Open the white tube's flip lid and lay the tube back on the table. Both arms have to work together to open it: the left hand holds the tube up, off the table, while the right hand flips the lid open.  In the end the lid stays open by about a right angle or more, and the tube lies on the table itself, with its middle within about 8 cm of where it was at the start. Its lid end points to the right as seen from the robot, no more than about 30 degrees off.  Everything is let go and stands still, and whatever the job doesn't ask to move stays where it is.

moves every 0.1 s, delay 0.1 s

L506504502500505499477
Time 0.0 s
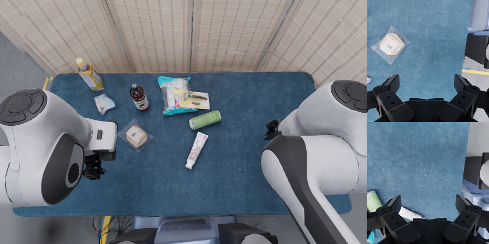C568 R564648283501600496504496400085e569561168 L439646280498600500505500400085e445561162

L511507505499509498477
L522515510498515495481
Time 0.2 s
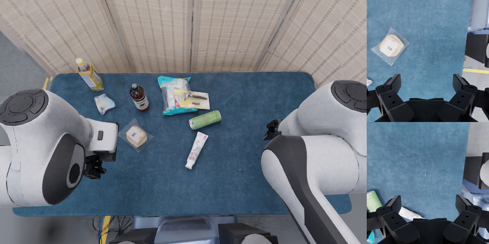C568 R564648283501600496504496400085e569561168 L441647281499600500500500400076e445560163

L527519513497520494491
L532521515498522494500
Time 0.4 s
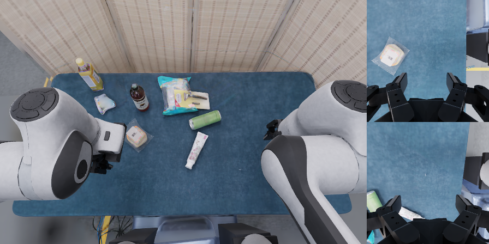C568 R564648283501600496504496400085e569561168 L445650283502600498487499401062e443559166

L532520515498521494500
L534521515498521494500
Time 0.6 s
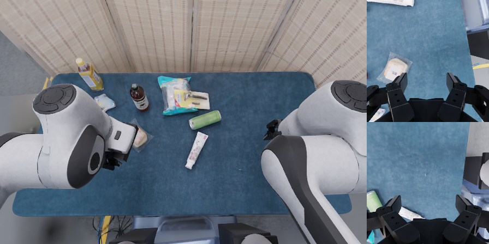C568 R564648283501600496504496400085e569561168 L452654285505600496471498404062e441557173

L533523516497521494500
L535523517498521494500
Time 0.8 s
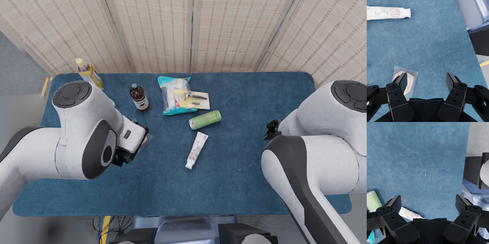C568 R564648283501600496504496400085e569561168 L459659288509599494456498410062e440555180

L535523516497522493500
L535523516498522494500
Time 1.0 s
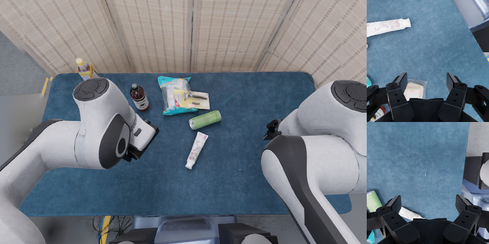C568 R564648283501600496504496400085e569561168 L466664291512599490442499418062e441554189

L535524516497521494500
L534523516498521494500
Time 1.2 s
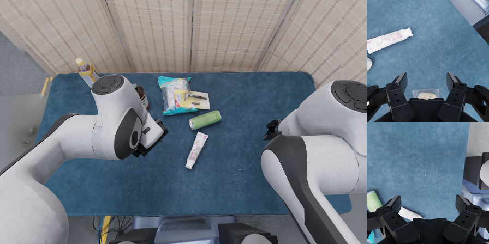C568 R564648283501600496504496400085e569561168 L473669294514598486429500429062e443553198

L534523515497521494500
L533523515498521494500
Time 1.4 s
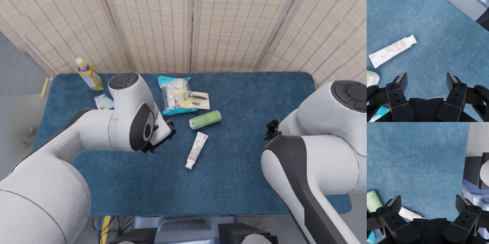C568 R564648283501600496504496400085e569561168 L480674297515597482419502441062e446554207

L533523514497522494500
L531522514497521494500
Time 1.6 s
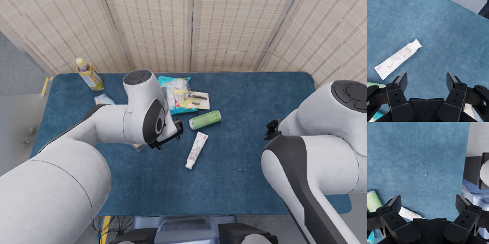C568 R564648283501600496504496400085e569561168 L487679300516596478411505455062e449556215

L529521513497521494500
L528520511497521494500
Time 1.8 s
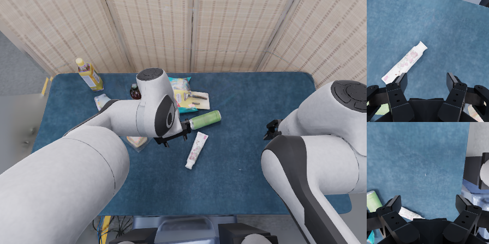C568 R564648283501600496504496400085e569561168 L493683303516595474405508470062e453558223

L527520509497521494500
L524519509497522494500
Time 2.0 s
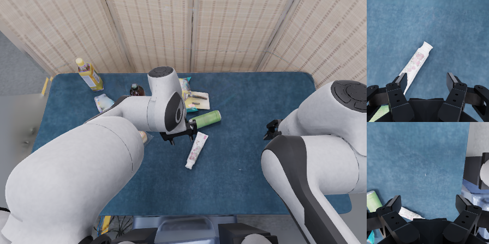C568 R564648283501600496504496400085e569561168 L499688305516594470402512485062e456562230

L522518508498522494500
L518517507498521495500
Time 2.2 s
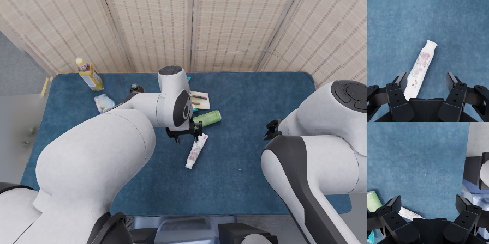C568 R564648283501600496504496400085e569561168 L504692306515593466401516502062e459565235

L515516505497521495500
L510513503497519495500
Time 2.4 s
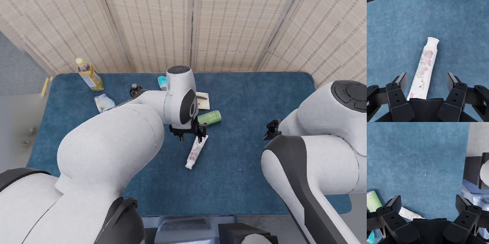C568 R564648283501600496504496400085e569561168 L507695307512592463403520517062e461568240

L507510503498516496500
L504508500499511497500
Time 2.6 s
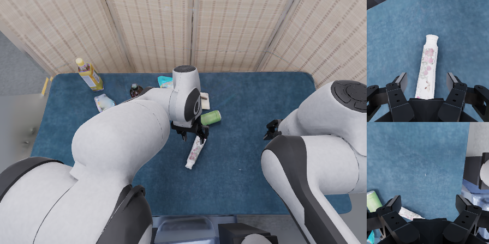C568 R564648283501600496504496400085e569561168 L509698308510591459407524529062e462571244

L504508498499507498500
L502506499
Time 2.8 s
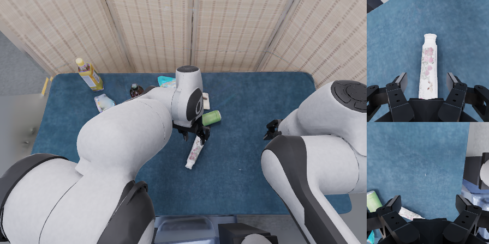C568 R564648283501600496504496400085e569561168 L510699307509590458410526536062e463573245

L500503501
L500499502
